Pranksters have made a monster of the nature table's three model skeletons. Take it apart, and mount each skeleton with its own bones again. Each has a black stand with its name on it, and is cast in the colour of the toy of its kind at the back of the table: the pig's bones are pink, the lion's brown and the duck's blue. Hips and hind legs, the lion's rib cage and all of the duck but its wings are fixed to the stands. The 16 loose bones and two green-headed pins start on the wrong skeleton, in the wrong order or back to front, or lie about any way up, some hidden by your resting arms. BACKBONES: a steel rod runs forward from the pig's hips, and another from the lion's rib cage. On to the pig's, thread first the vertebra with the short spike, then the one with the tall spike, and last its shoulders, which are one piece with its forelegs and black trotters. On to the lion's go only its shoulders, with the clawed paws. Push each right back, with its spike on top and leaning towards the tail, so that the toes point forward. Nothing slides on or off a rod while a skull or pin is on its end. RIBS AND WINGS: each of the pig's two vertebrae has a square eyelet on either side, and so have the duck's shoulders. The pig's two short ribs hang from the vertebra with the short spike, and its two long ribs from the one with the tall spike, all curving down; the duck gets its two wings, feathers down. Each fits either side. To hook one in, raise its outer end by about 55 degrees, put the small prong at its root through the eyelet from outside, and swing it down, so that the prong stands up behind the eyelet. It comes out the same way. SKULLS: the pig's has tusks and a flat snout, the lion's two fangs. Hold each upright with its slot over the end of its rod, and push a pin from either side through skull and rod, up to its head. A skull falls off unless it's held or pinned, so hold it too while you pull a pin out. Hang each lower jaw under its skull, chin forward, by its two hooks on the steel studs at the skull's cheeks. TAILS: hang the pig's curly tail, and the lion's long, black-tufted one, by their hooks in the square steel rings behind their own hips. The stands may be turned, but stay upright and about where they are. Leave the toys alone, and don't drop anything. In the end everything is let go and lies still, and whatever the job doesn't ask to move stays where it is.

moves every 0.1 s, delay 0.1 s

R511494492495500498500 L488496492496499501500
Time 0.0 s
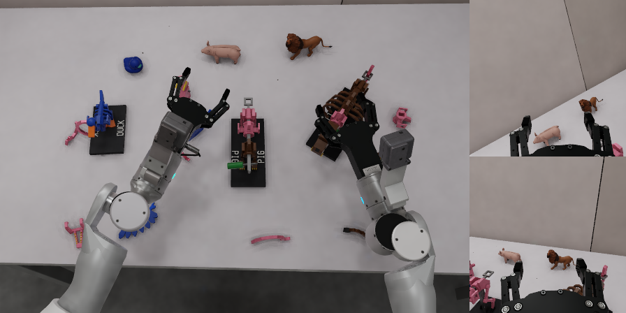C567 R546662349470491595595496530072e581673211 L487658358545491589588523458073e419674228

R522489483490500497500 L476493485492499501500
R536481474487499495500 L462487476489498502500
R544480468483499494500 L454485471486498503500
R552483468481500492500 L449484469486498503500
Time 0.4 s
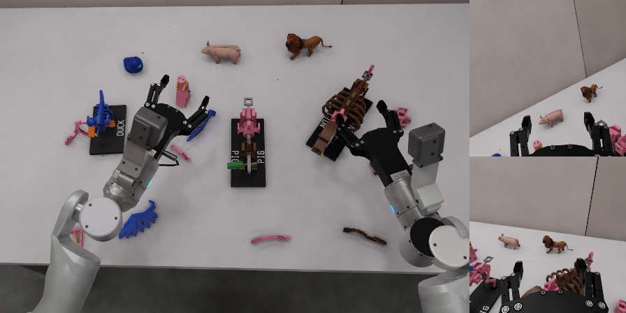C567 R556658341469510594595498532072e589669206 L475655352543505590588518457073e411672222

R554489469479499491500 L446487469486497503500
R557497472479499491500 L444494471485497504500
R559502475479500491500 L443499473484497504500
R554507478480500492500 L441504475483497504500
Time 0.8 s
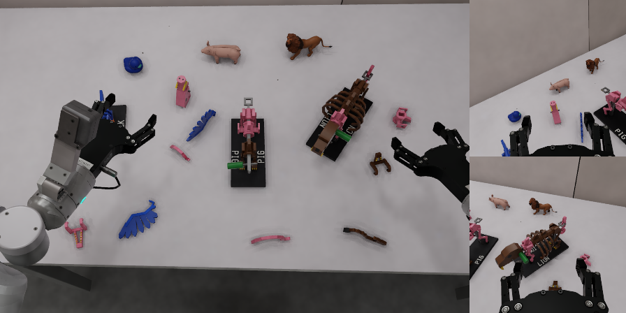C567 R577656327469543585594499535072e604659202 L453653340540528587589512456073e397664213

R548505482483500492500 L441507476483497504500
R538506485486501494500e530458496 L441508477484496504500
R531505488489501496500e525460495 L440509478484496503500
R522506491492500496500 L447509481485497503500e475465488
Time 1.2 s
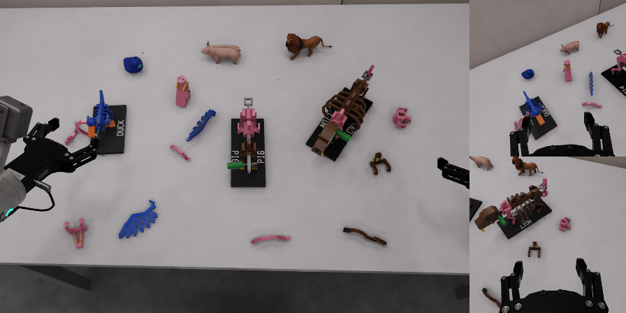C567 R594658320473564572594500535072e616644201 L430656330535551579590505457073e387655207

R514504494494500497500 L452508483486497503500e476463490
R507502497497500499500 L462508485488497503500
R503501499e507485497 L469507489491498502500
Re507483496 L480504492494499501500
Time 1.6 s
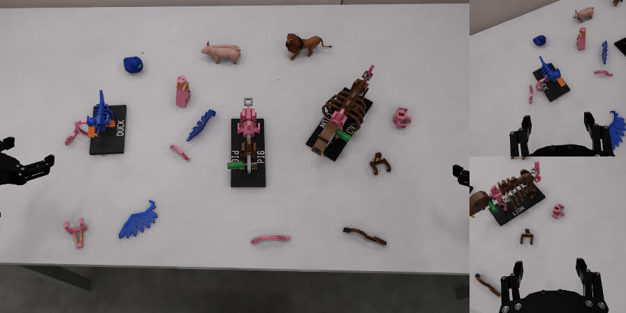C567 R598659317474569568594500535072e620637200 L413659324530566569591501459073e379643204

R502502498 L485503495496498501500
L493502497e494486496
L497501499e495488497
L497502500
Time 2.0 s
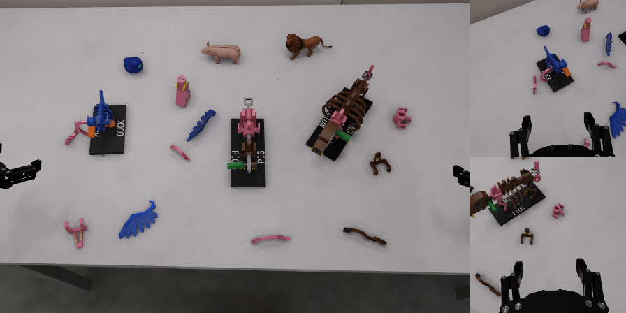C567 R599660317475569568594500535072e622633199 L408659322529569566592500460073e377638203

hold
hold
hold
hold
R494503509501504500460
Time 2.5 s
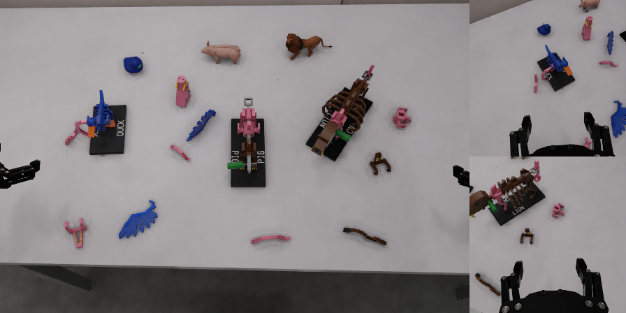C567 R599660317475569568594500535072e621634200 L408660322529569566592500461073e377637203

R489505518501509500460
R477506530503513500460e490525534
R471506540505517500476e478536546
R465509547505520500488
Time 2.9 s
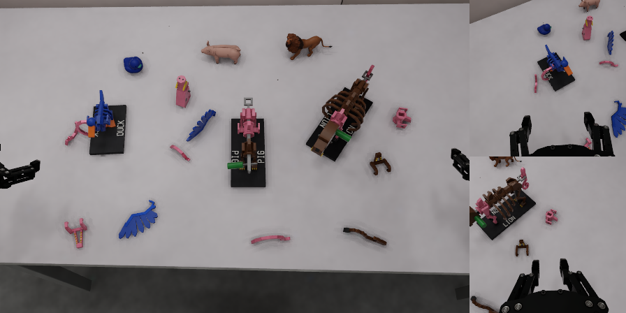C567 R595663325488568572598498518024e617642209 L408660322528569566592500461073e377637203

R458510553506522501500e444553567
R453509556506523502500e440538568
R454509554505522502500e439524563
R457509551505521501500
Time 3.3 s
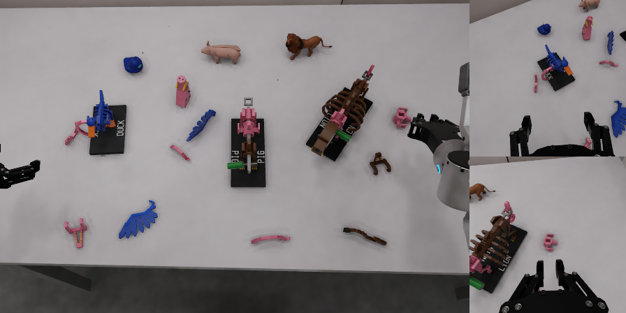C567 R584668346515563577599497483017e598659233 L408660322528569566592500461073e377637203

R462511550505521500500
R464511545504519501500
R468510540503517501500
R478508533502513500500e453486530
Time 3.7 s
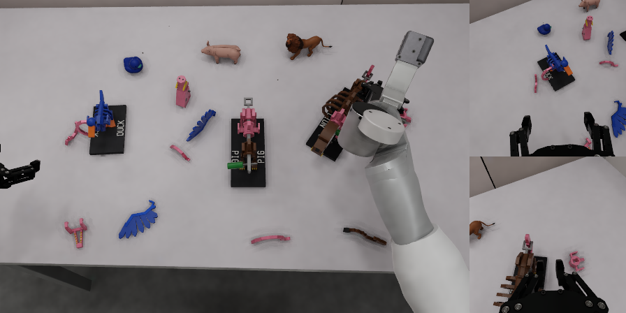C567 R571673365538557572588500453017e575660253 L408660322528569566592500461073e377637203

R486508527502509499500e463485523
R495509519501505501500
R502507512
R503502506
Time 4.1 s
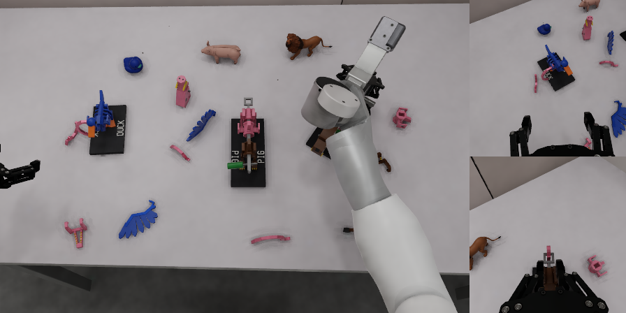C567 R567677375546556569583501444017e563655262 L408660322528569566592500461073e377637203

R501500502
R500499501
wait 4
R504503507
R507506511
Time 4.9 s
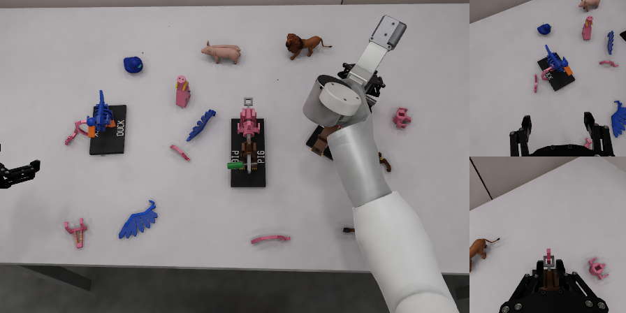C567 R568677376546556569583501444017e563654263 L408660322528569566592500461073e377637203

R507504508500501499500
R505504506
R503505507
R502505506
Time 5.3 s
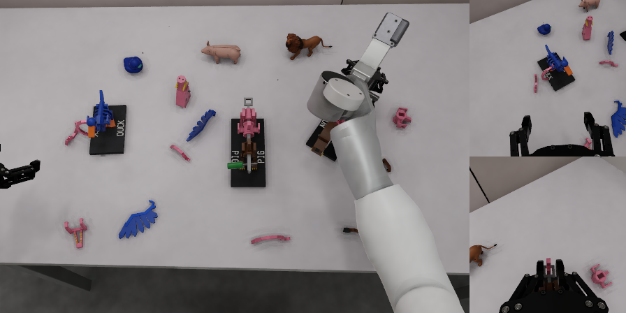C567 R570680379547555569582500443017e563652265 L408660322528569566592500461073e377637203

R501502504
R501502504
R502503505
R502503504
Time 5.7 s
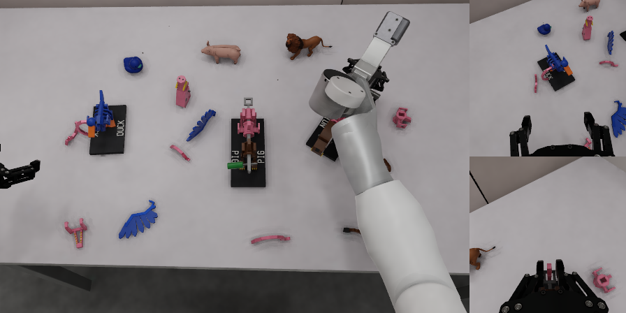C567 R572681381547555569582500443017e563651266 L408660322528569566592500461073e377637203

R501502503500500500493
R500501502500500500493
R499501501500500500486
R499500501500500500490e504497502
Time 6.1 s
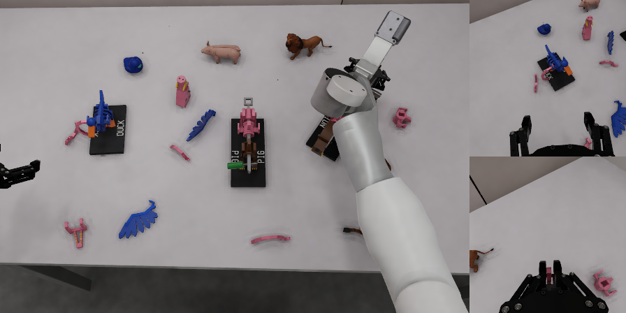C567 R573682382547555569582500443008e563650267 L408660322528569566592500461073e377637203

R499500500500500500495e504497502
hold
hold
hold
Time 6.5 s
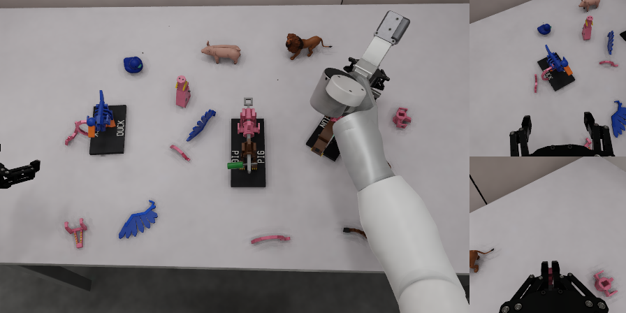C567 R572682383547555569582500443005e564649267 L408660322528569566592500461073e377637203

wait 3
R500497500
R500493500
R500492501
R499491501500501500496
R500494502
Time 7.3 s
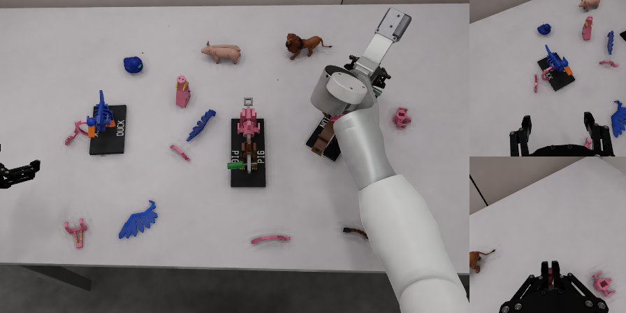C567 R573680382548555568582500443005e564649267 L408660322528569566592500461073e377637203

R500497503
R507498510
R512496519
R509495513
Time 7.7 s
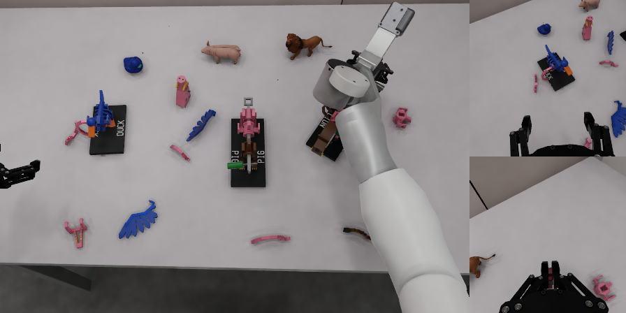C567 R574679385548555568582500442005e563646269 L408660322528569566592500461073e377637203

R502496504
hold
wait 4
R489498505
R479496510
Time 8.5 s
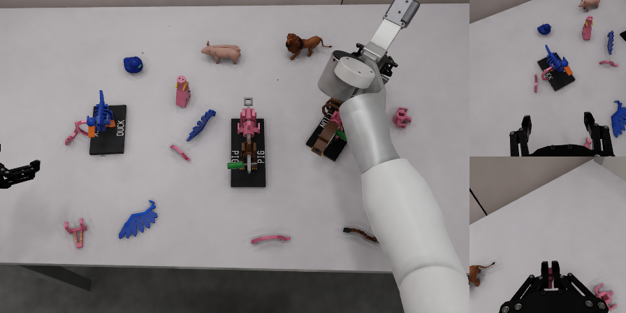C567 R575678388548555568581500442005e562642272 L408660322528569566592500461073e377637203

R465490512501498500496
R459487511501497500496
R460486504502495501496
R467485497503494501496
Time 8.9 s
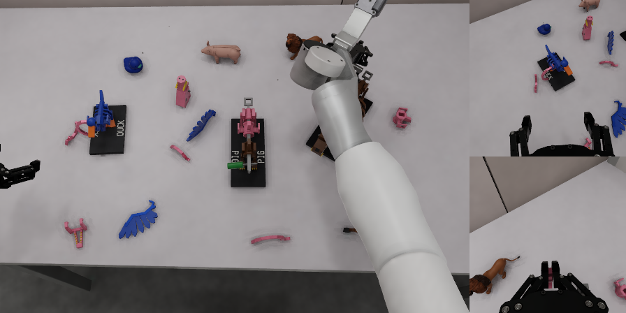C567 R561674392546554570583501445005e553637275 L408660322528569566592500461073e377637203

R477491493503494501496
R483495493502495500496
R478492490502493500496e514512494
R470487487503490501496e515514492
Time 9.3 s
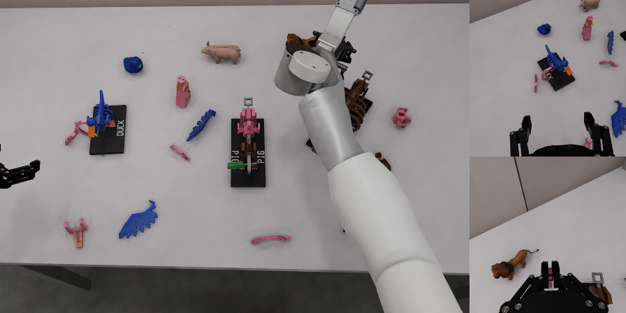C567 R551669390539552576588504452005e554642273 L408660322528569566592500461073e377637203

R470484487503490500496
R470487486502491500496
R477489489502493500496
R483493491501494500496
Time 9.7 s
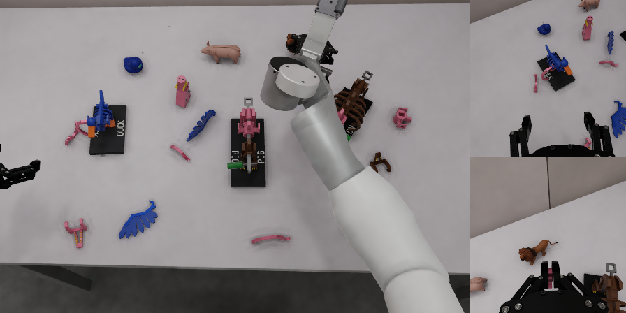C567 R539662385529549582593505464005e558646270 L408660322528569566592500461073e377637203

R479490489500493500496
R472486486500491500496e505501499
R470485486500491500496e504499501
R473484487500491499496
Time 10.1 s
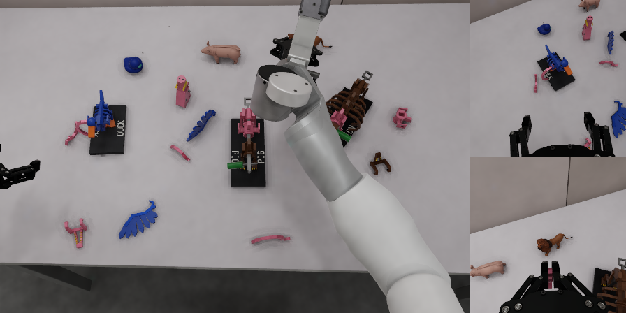C567 R529658381520549585597505475005e559647269 L408660322528569566592500461073e377637203

R477486490499492500496
R481490492499494500495
R479498493499494499495
R475505493498493499495
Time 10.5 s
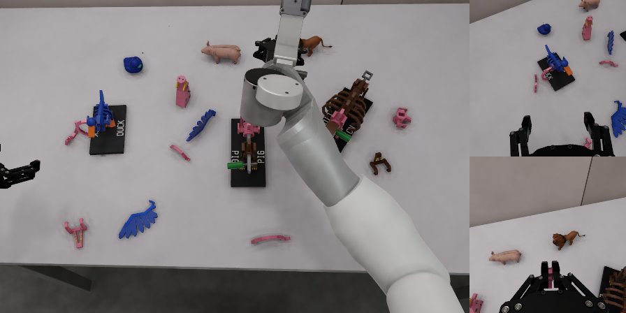C567 R519654377511550586599504485005e558647269 L408660322528569566592500461073e377637203

R475523496497493499495
R478538500497493498495
R484547501497495498495e501501499
R487547502497496498495e500499500
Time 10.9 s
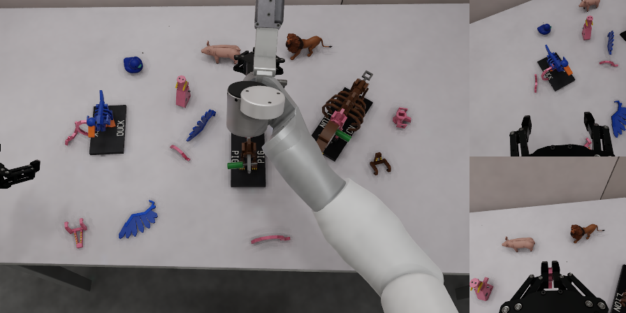C567 R509664376503553585600502495005e556648269 L408660322528569566592500461073e377637203

R493536499498497497495
R495525493498498498495
R496516486
R499509481
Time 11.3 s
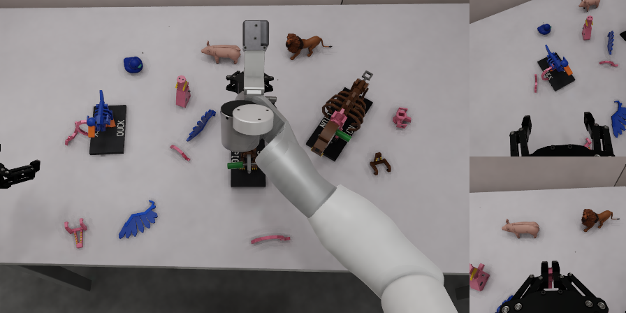C567 R506676375501555583600499499005e557649268 L408660322528569566592500461073e377637203

R500505482
R500505485e511504496
R500504492e509500500
hold
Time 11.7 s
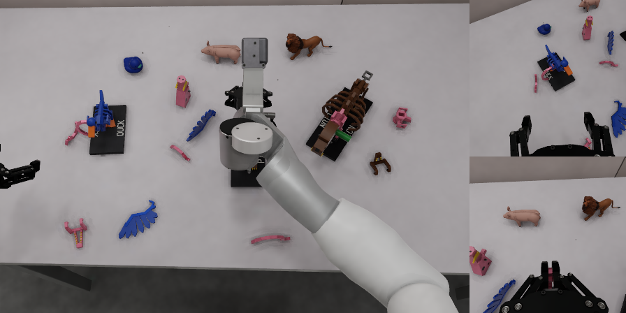C567 R506679369501556583600500499005e559652265 L408660322528569566592500461073e377637203

hold
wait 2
R501502499
R501505499
R501506499
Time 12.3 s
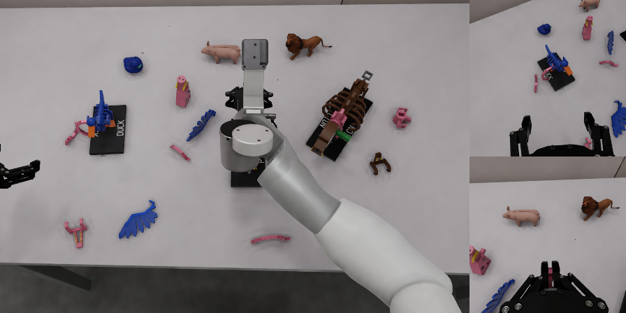C567 R506679369501555583600500499005e560652265 L408660322528569566592500461073e377637203

R501507499
R501508499
R500508499
R500505500e503497502
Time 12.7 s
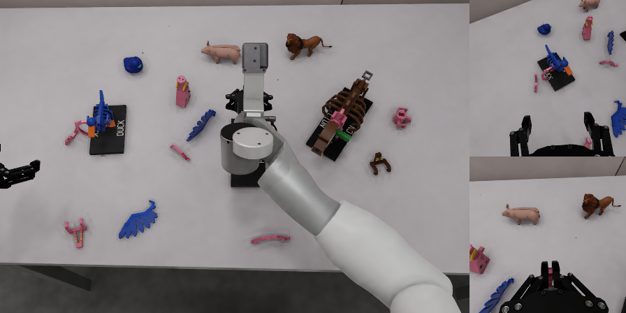C567 R506681368501555583600500499005e560652265 L408660322528569566592500461073e377637203

R500502500e504496503
R502499501
hold
hold
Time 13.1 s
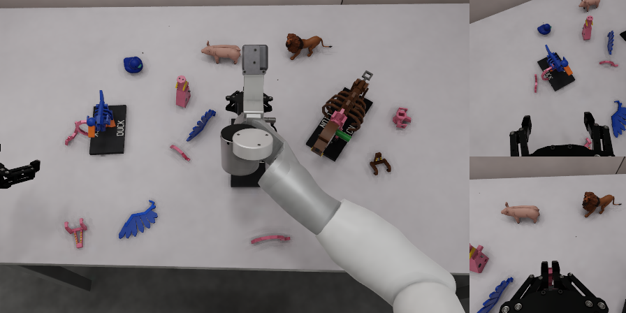C567 R506682368501555583600500499005e561651266 L408660322528569566592500461073e377637203

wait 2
R500500500500500500514
R500500500500500500510
R500500500500500500507
hold
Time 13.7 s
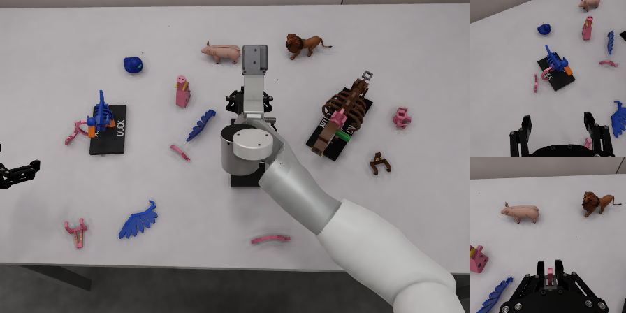C567 R506682368501555583600500499015e561652265 L408660322528569566592500461073e377637203

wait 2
R500493489
R500486478
R502481472500498501500
R506478470500496501500
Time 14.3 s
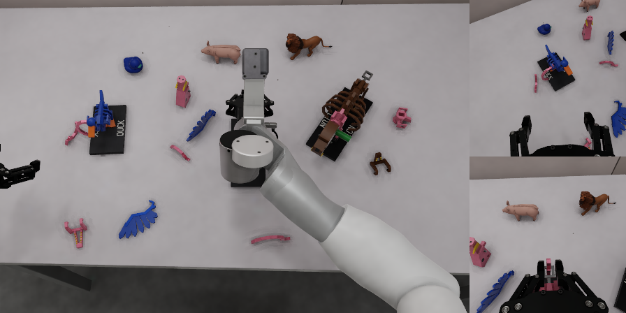C567 R506678363501555583600499499015e565653264 L408660322528569566592500461073e377637203

R518472472501492501500
R526467474502488502500
R539472470503484502500
R545479463503480502500e577491459
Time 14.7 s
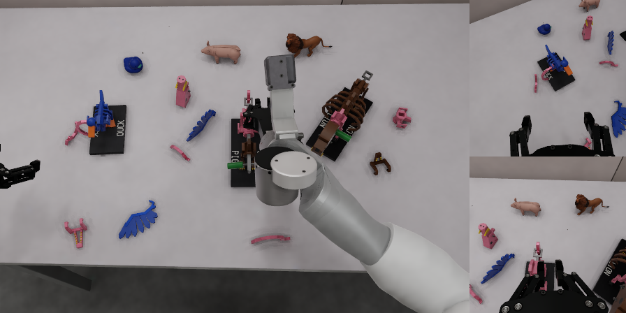C567 R514666350488554583599501514015e581653256 L408660322528569566592500461073e377637203

R553492459503480502500e584480444
R555500458503480502500
R556506457503479500500
R557507457503479500500
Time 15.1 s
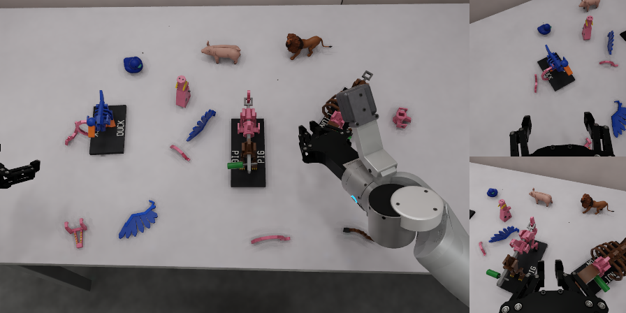C567 R532662333458548577589504545015e612640234 L408660322528569566592500461073e377637203

R558510457502480500500
R558512458502480499500
R558516457502480499500
R559519457501480499500
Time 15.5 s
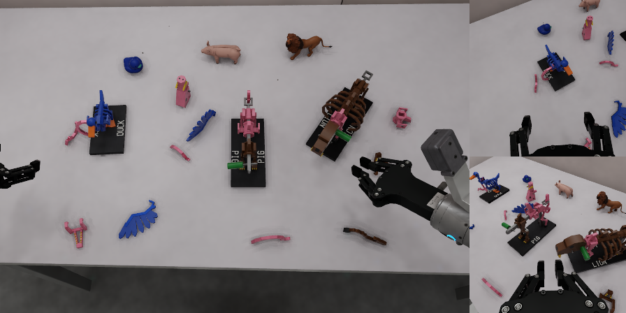C567 R552663315433541562569503572015e628607211 L408660322528569566592500461073e377637203

R554532461500482498500
R549541467501484499500
R538552473500488501500
R531560479500491500500
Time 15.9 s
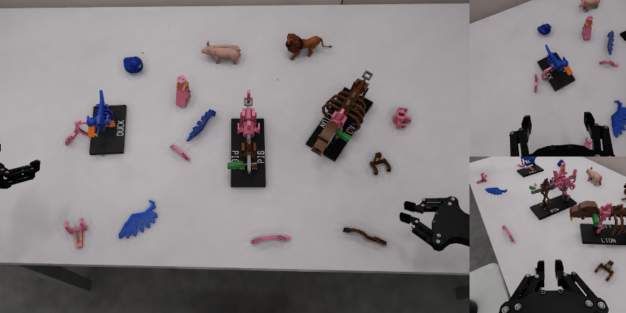C567 R572675299419539543547500588015e627597209 L408660322528569566592500461073e377637203

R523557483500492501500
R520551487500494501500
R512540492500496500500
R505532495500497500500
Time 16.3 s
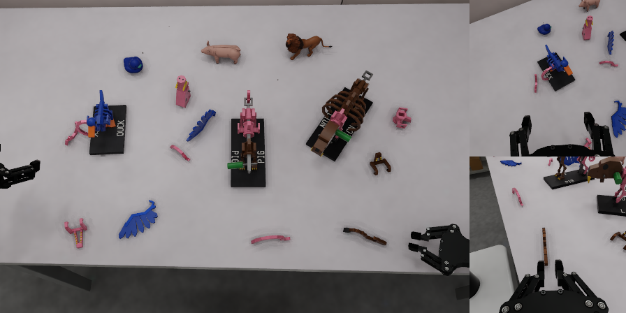C567 R580696292414538533536500593015e627614211 L408660322528569566592500461073e377637203

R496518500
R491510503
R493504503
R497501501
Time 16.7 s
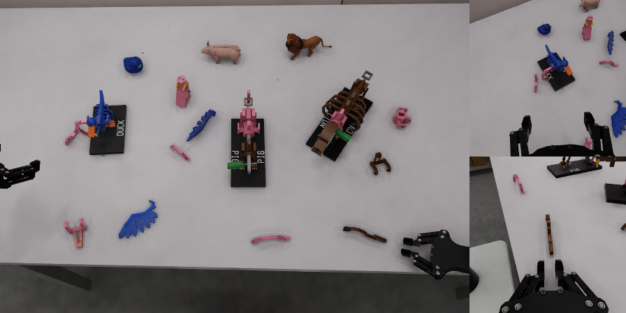C567 R579703292413538531534500594015e626622212 L408660322528569566592500461073e377637203

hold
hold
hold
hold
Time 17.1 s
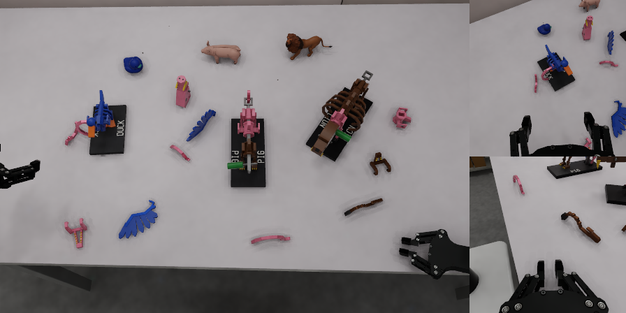C567 R578703292413538531534500594015e626622212 L408660322528569566592500461073e377637202

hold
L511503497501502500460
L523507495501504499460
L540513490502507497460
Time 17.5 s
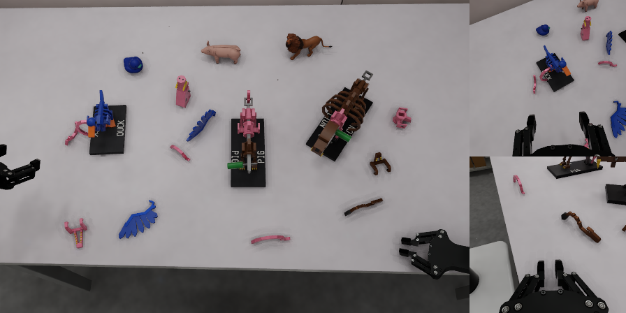C567 R578704292413538531534500594015e626622212 L410660322529569566591500459051e377638202

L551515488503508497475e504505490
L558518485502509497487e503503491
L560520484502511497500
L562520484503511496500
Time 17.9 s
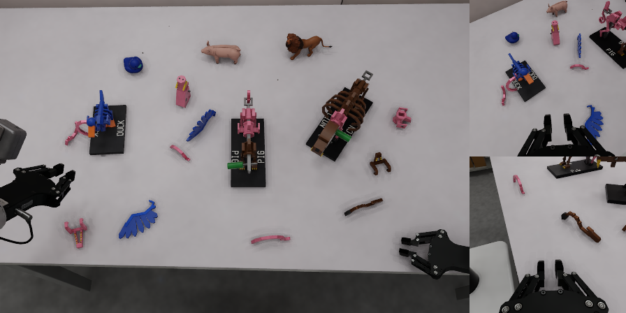C567 R578704292413538531534500594015e626622212 L430666317540565565586499449018e379640199

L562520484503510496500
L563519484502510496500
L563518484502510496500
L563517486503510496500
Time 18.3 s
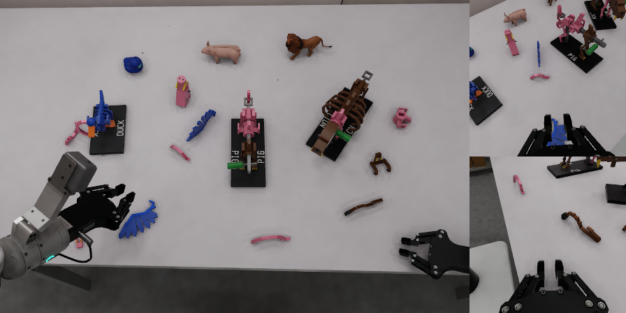C567 R578704292413538531534500594015e626622212 L455675310552560561578497437017e381644200

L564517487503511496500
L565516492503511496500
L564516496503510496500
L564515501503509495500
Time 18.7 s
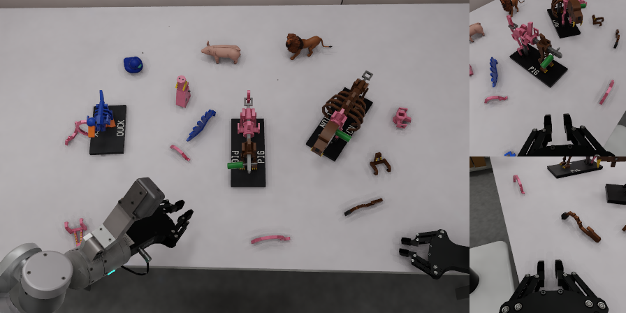C567 R578704292413538531534500594015e626622212 L480682305563555555568497426017e385652208

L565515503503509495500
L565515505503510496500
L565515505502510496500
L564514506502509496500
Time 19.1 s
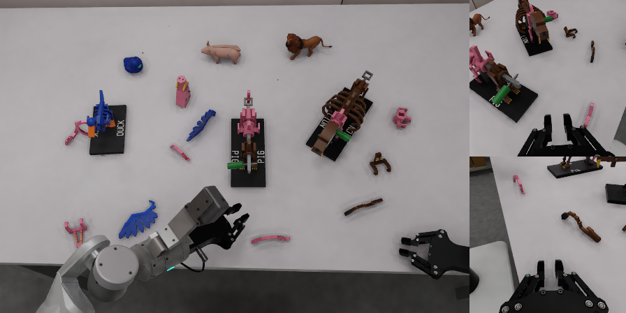C567 R578704292413538531534500594015e626622212 L506689306572549549557497418017e399664219

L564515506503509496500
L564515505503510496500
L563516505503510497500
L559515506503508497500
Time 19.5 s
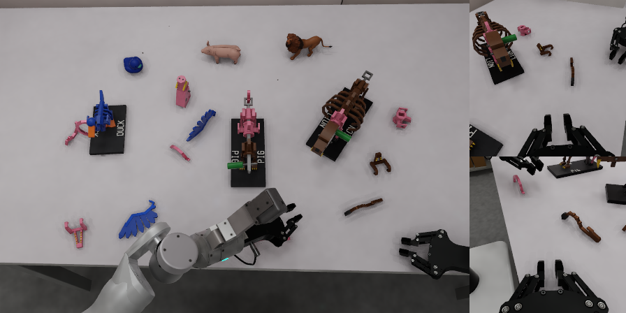C567 R578704292413538531534500594015e626622212 L531696308581543541546498411017e415671230

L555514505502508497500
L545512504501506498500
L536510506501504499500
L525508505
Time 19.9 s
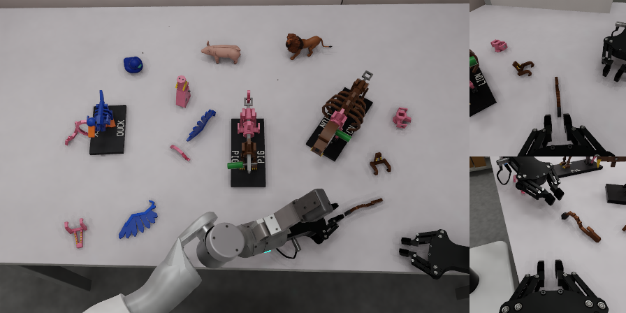C567 R578704292413538531534500594015e626622212 L552702309586539534537500407017e430673238

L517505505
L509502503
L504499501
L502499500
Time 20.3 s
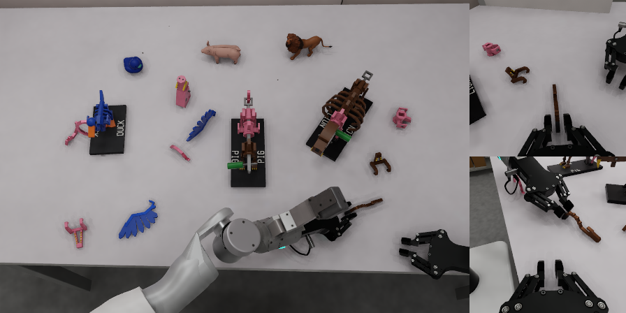C567 R578704292413538531534500594015e626622212 L557704311586539533536500407017e436673240

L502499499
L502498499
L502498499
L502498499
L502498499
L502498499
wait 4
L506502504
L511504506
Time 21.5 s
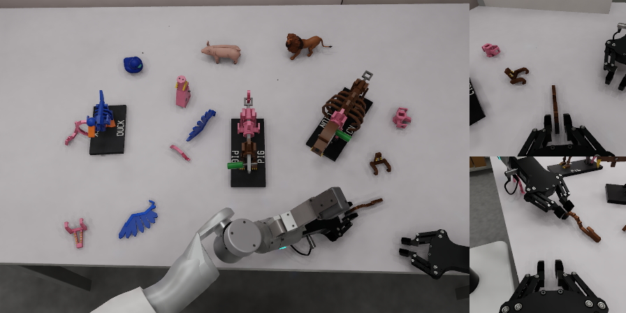C567 R578704292413538531534500594015e626622212 L558704311586539533536500407017e437673241

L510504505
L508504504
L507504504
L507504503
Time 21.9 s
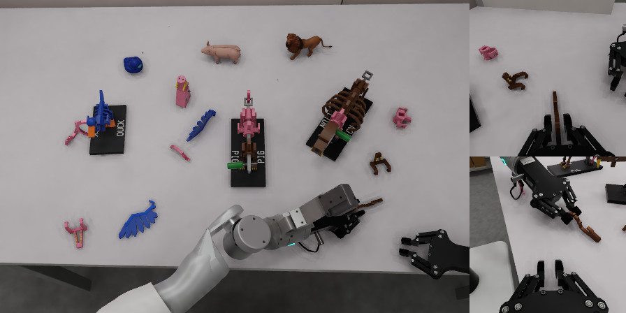C567 R578704292413538531534500594015e626622212 L562705312586538533536500407017e441672242

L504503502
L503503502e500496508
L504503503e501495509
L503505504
